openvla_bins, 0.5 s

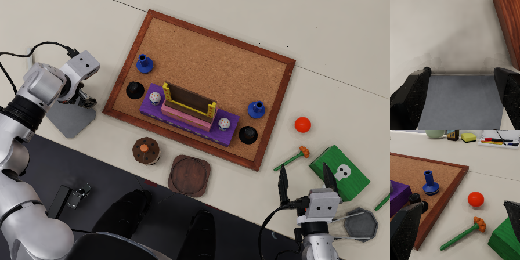R 223 80 730, -4 -90 42, 100 -3 1, 81. L -268 -86 862, 17 6 98, 72 68 -16, 62. Camera 849, 0 -22 -97

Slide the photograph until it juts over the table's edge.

128 128 128 128 128 128 255 129 130 138 128 128 129 195
